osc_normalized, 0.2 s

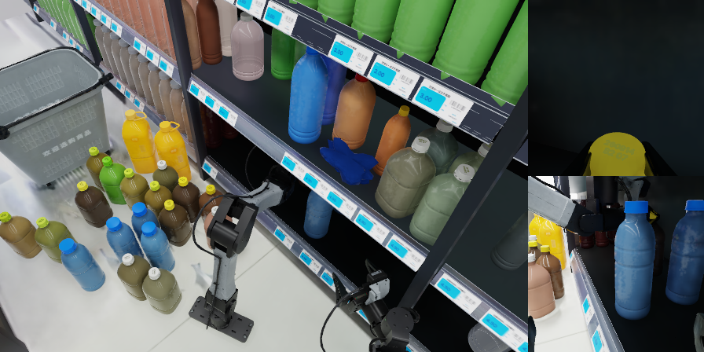R 174 -89 285, 67 74 5, 74 -67 1, 98. L 565 165 302, 99 -11 -2, -11 -99 1, 29. Camera -344 -78 1197, 59 28 -75, 42 -91 0

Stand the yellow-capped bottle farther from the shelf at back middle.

[0.000, 0.000, 0.000, 0.000, 0.000, 0.000, -1.00, 0.007, -0.002, -0.095, 0.001, 0.032, -0.001, 1.00]
